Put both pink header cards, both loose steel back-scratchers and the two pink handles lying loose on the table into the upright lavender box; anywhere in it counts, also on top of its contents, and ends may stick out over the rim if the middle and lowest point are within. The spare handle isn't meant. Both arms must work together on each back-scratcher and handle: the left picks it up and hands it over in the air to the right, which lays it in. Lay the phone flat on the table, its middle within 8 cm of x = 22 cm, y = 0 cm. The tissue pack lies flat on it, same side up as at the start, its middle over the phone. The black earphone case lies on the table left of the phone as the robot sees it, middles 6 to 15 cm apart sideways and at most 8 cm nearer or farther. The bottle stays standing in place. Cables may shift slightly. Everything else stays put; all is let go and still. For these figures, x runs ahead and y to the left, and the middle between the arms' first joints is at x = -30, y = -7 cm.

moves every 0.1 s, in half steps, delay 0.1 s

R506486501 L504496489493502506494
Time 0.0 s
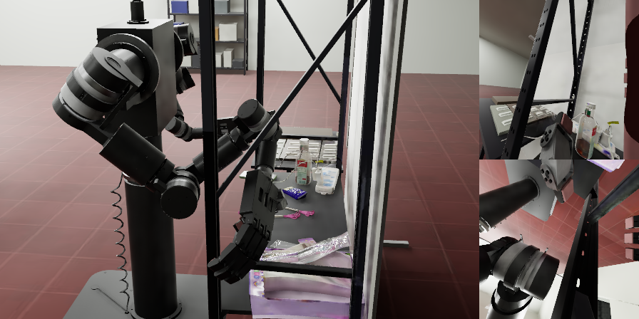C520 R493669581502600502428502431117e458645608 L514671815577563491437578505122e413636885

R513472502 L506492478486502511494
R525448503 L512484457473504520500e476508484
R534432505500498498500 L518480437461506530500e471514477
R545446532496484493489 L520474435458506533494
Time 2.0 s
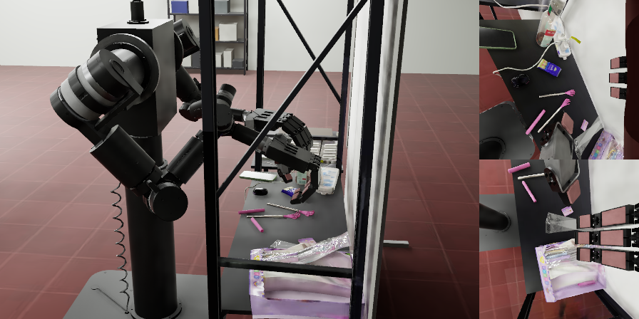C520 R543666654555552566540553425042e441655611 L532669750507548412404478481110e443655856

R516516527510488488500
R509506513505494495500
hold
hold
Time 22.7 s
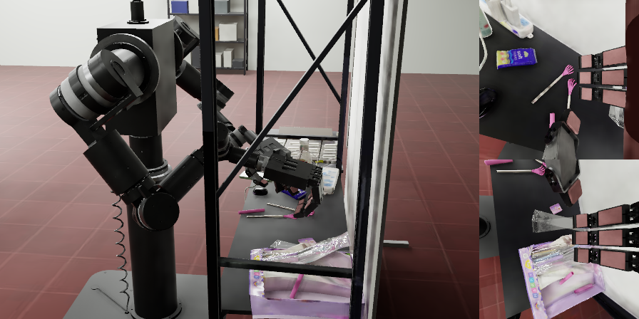C520 R547672643566540564542552425032e437659593 L529698731463567435409488540046e463651853

L476474482497514496500e443532471
L483480487497512496500e443532471
L491490494500510498500e445532468
L498498498502508502500e447532468
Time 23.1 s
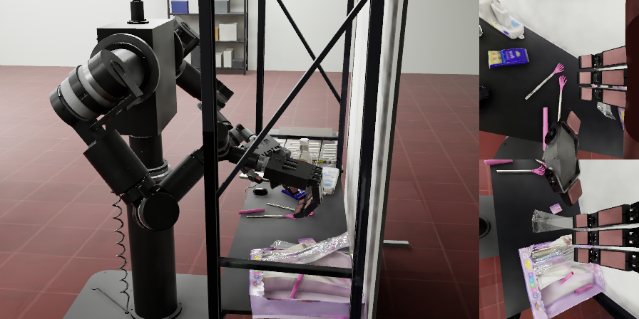C520 R547672643566540564542552425032e437659593 L525693728463566435411494545046e463651853

L500500500502506502500e447532468
L502500500502506502500e446532466
L502500500502506502500e446532466
L502500500502506502500e446532466
L498502500507496503500
L498504500513492504500
L496504499520488506500
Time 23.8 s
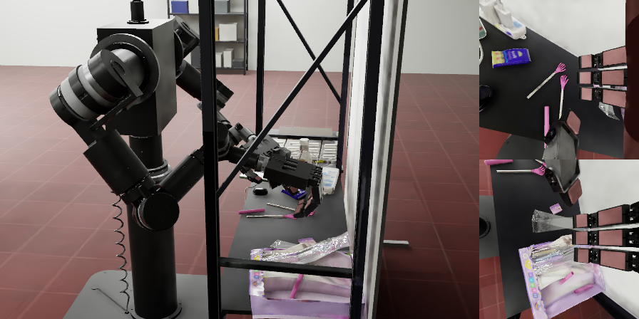C520 R547672643566540564542552425032e437659593 L524693728463568436410491543046e464651853

L494506499526486509500
L489510498526496507500
L485518499524508505500e533490481
L482522502517524505500
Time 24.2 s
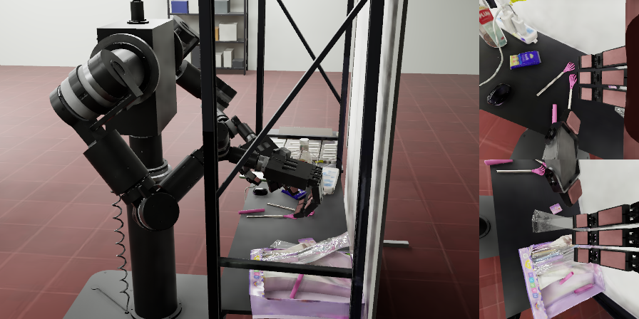C520 R547672643566540564542552425032e437659593 L523696729463578449409480535046e469650850

L480522502513538502500
L482524504504544499500
L482522502496546499500
L482524504487548498500
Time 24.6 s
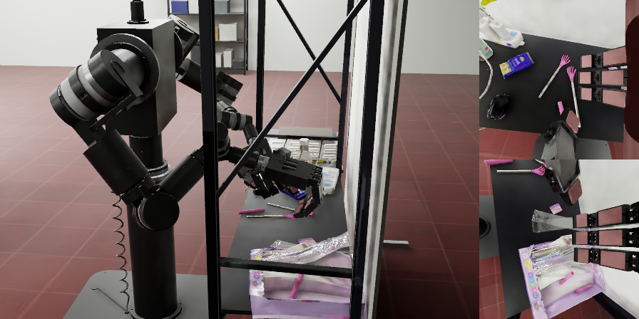C520 R547672643566540564542552425032e437659593 L519702730453582467421477556046e477645850

L480522502481550498500e505498493
L479518498466548495500
L474512491453546497500
L480524490455534499500e459548439
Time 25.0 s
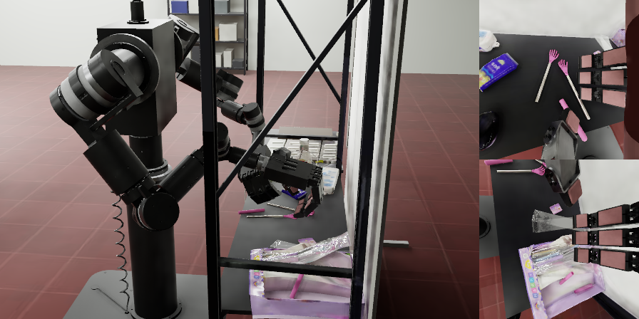C520 R547672643566540564542552425032e437659593 L516709732447581474441487580046e478644848

L489538494467518500500e471542428
L491544498486506503500
L498536498
L500518498
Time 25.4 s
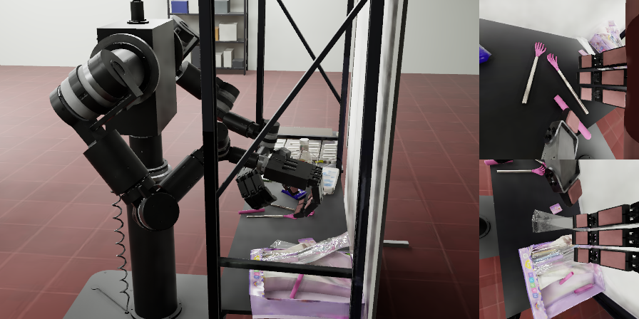C520 R547672643566540564542552425032e437659593 L514716731444576466452503587046e473651838

L500504498e494506489
Le494504493
hold
hold
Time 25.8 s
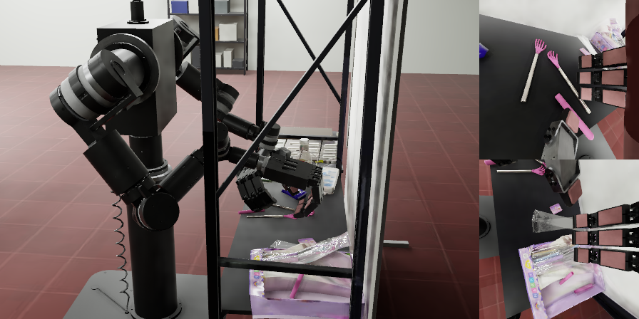C520 R547672643566540564542552425032e437659593 L514718731444575466452503587046e472652836

hold
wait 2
L500502500499500496500
L500504500498502492500
L500506502498502492500
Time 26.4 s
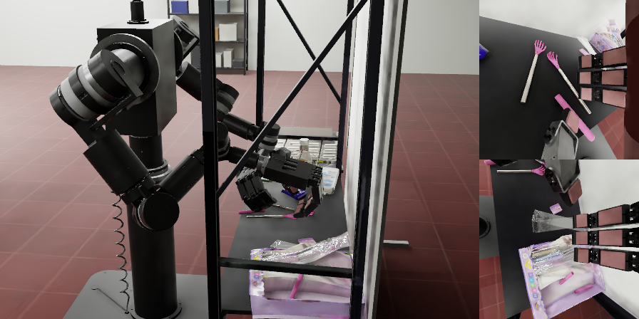C520 R547672643566540564542552425032e437659593 L514718731445576466452504588046e472652836

L500506502498500492500
L500504500498500492500e483510495
Le484510493
L500504500500500498494
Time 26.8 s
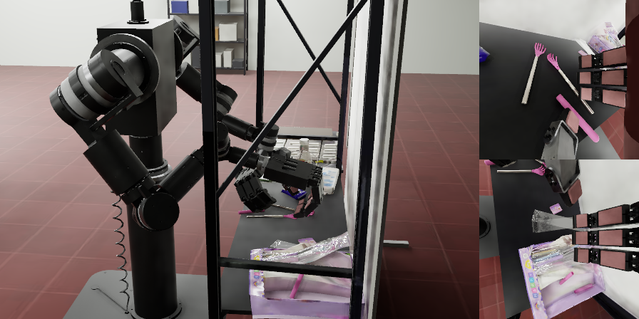C520 R547672643566540564542552425032e437659593 L515719731449579466453508588046e470653835

L500504500500500498494
L500504500
L500506500
L500506500
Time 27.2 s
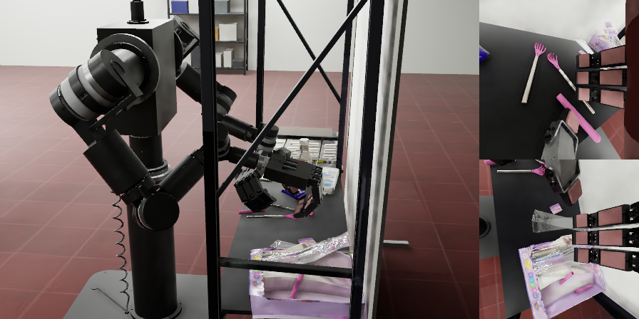C520 R547672643566540564542552425032e437659593 L514720731450579466453508588039e470653834

L500504500
L500504500
L500504498
L500504498
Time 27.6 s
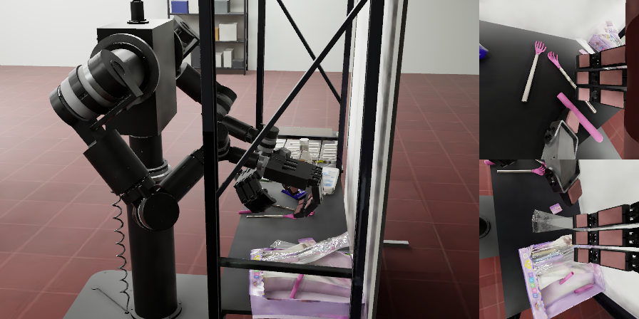C520 R547672643566540564542552425032e437659593 L514721731450579466453508588039e470654834

L500504500
L502504500
L502504500
L500504500
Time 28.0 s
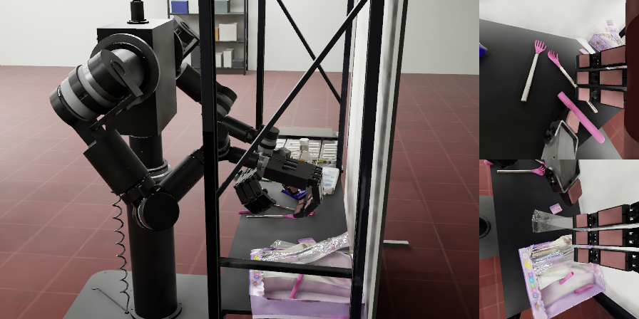C520 R547672643566540564542552425032e437659593 L514722731450579466453508588039e470654833

L500504500
L500504500
L500504500
L500504498
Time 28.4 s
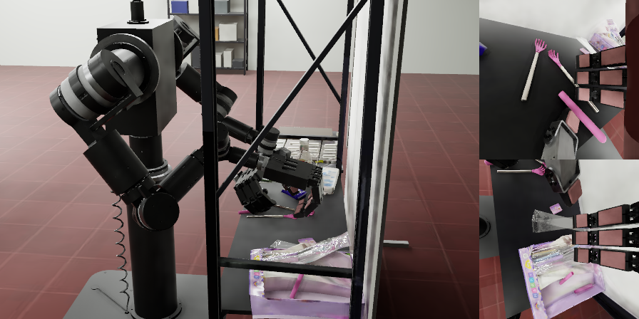C520 R547672643566540564542552425032e437659593 L514723731450579465453508588039e470654832

L500504498
L500500500
L500500500
hold
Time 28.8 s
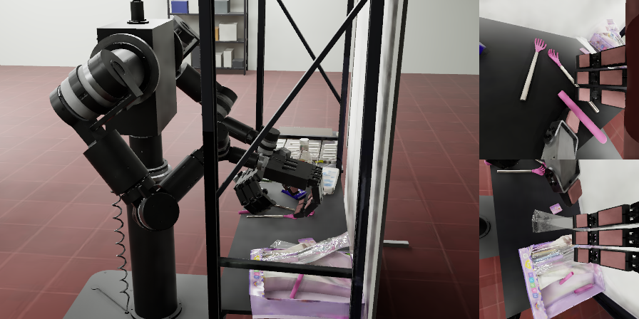C520 R547672643566540564542552425032e437659593 L514723731450579465453508588039e470654832

hold
hold
L500504500501500506500
L500506500503498514500
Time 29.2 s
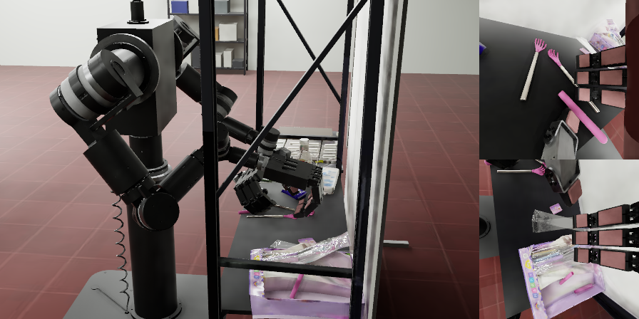C520 R547672643566540564542552425032e437659593 L515723731449579465453508588039e470654832

L500508500506498517495
L500510502506500519495
L502508502503500514490
L502506500502498508488
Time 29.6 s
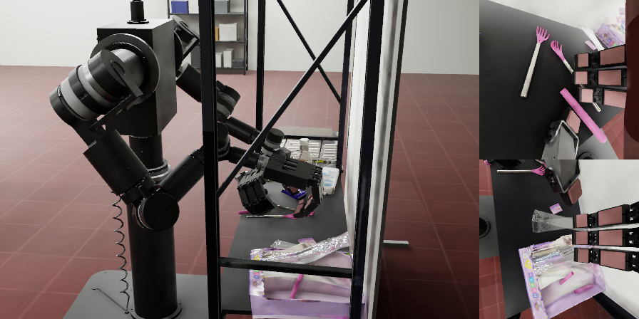C520 R547672643566540564542552425032e437659593 L514725731440573467452499587027e473652828

L500502500501498504490
L500500500500500502488
L500498500
L500496500
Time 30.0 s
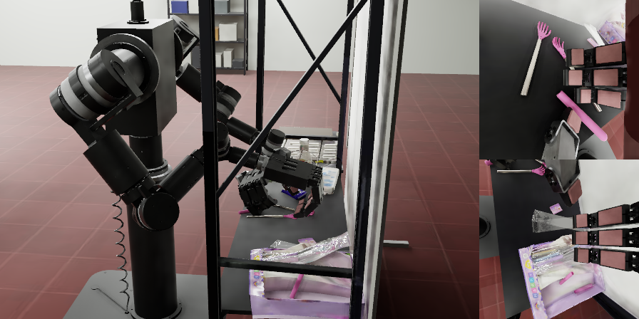C520 R547672643566540564542552425032e437659593 L514725731438571468451497587010e474652827

L500472500
L500452500e486504529
L502456502e487504525
L502464502
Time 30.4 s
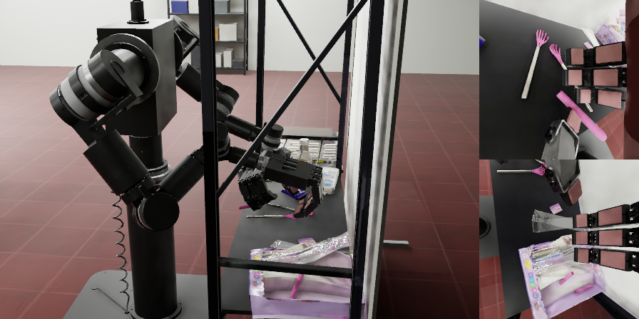C520 R547672643566540564542552425032e437659593 L514719731438571468451497587009e473652831

L500482500
hold
hold
hold
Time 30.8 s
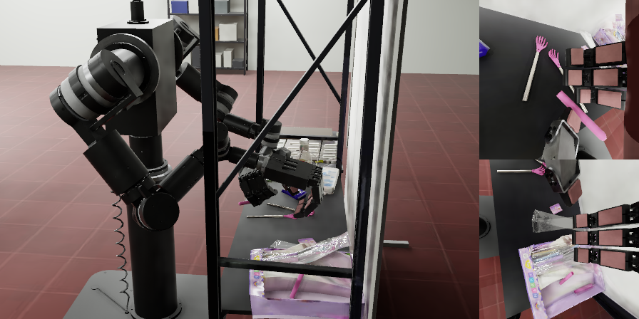C520 R547672643566540564542552425032e437659593 L514715731438571468451497587009e471653833

R504496507506502499500 L507494494499492504500
R509494515514502497500 L516488487498484509500
R512492520522504496500 L527476472497466517500
R513492524525506495500 L539466460497452525500
R513492526526504497500 L541462459493450526500
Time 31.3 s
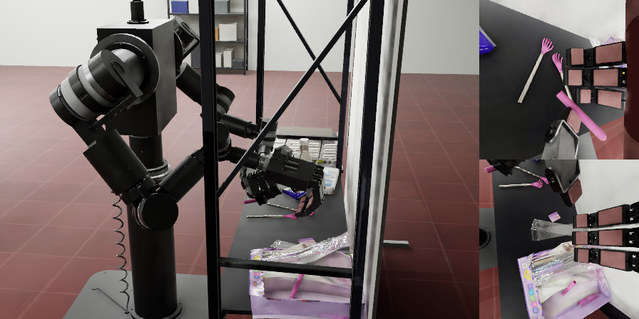C520 R549670646568529567541560432032e437659595 L520712726438564454435492576010e467654834

R513490524526504497500 L543462459491450526500
R515490524527506494505 L539462462487450529500
R515490524527506494505 L537462462486452529500
R513490524526504497500 L538462464484452530500
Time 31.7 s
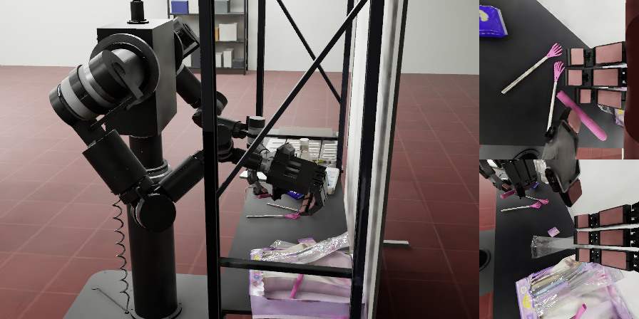C520 R552668652572512569541572444037e435659598 L529703718449547428414479547010e459658833

R513490524526504497500 L536460466481452528500
R515490524525506495500 L534462469479454527500
R515490524525506495500 L534464469477454527500
R513490524526506497500 L533464473475456527500
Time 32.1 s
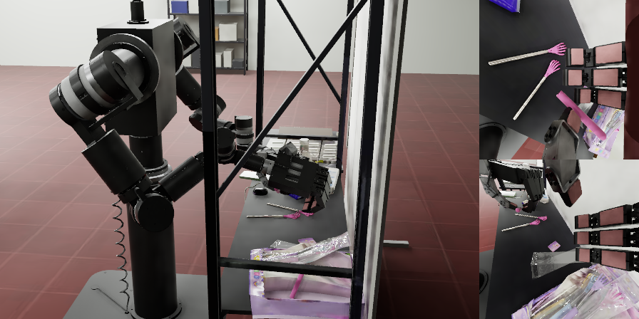C520 R555665657575496567542580458037e434660602 L538695711473524407409464518010e456660830

R513490522526506497500 L532464475475456527500
R515490524528506496500 L529464474473456530500
R515490524528506496500 L527464474471456528500
R514492530524506495500 L528466478469454529500
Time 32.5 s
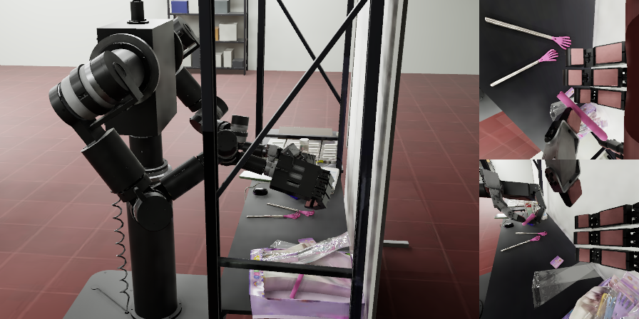C520 R558663662577480560543586474037e432659607 L545687706503502400416446496010e456660821

R514496538520504496500 L526468478469454529500
R516504558514502499500 L524468479470456524500
R517508576508502500500 L525468481470456524500
R516512591 L523470483470456524500
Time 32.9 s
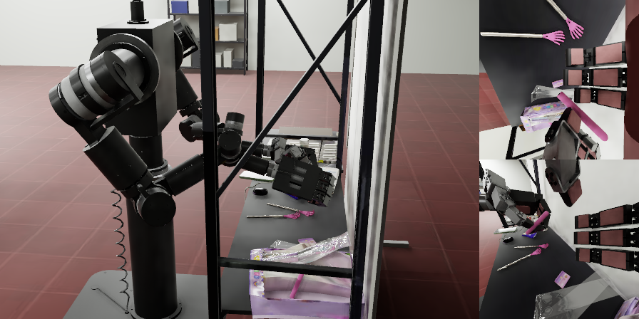C520 R562663672579470554544588484037e433657615 L552680703539484409433428483010e447661800

R517516596 L523470481470456524500
R515514587 L515478485479468517500
R513510573 L510482488485482509500e520482467
R509506553e535476520 L505492495495492505500e526494497
